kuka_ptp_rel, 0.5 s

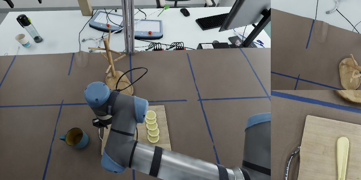R joints 27 -26 64 -88 107 60, 449 93 71, 0 -1 -100, 19 -98 0, 45. L joints -78 -153 -72 -58 -135 -33, 761 339 475, -1 0 -100, 25 -97 0, 88. Camera 230 -11 759, 51 -2 -86, -5 -100 0

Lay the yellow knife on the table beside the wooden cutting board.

R: PTP_REL {A1 0.08, A2 -0.48, A3 0.10, A4 0.34, A5 0.04, A6 -0.09}
R: GRIP(45.2)
L: GRIP(87.6)
